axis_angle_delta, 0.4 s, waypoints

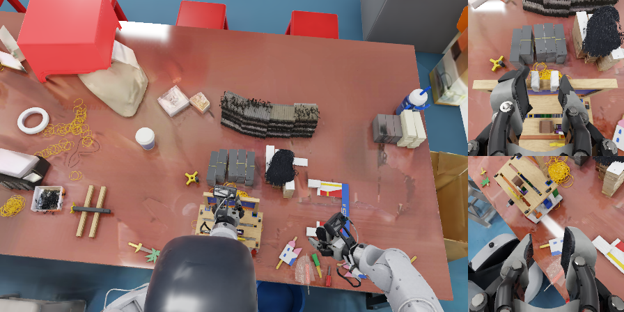R 356 -297 251, 44 72 -54, 70 -65 -30, 35. L 460 -23 261, 87 -5 -49, -5 -100 0, 32. Camera 58 -50 1396, 44 2 -90, 8 -100 1

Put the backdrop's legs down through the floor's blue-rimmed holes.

right position: 0.0 0.0 0.0; gripper: 3.5
left position: -0.1 0.1 -0.9; rotation: -0.21 0.95 0.24 0.3; gripper: 0.0
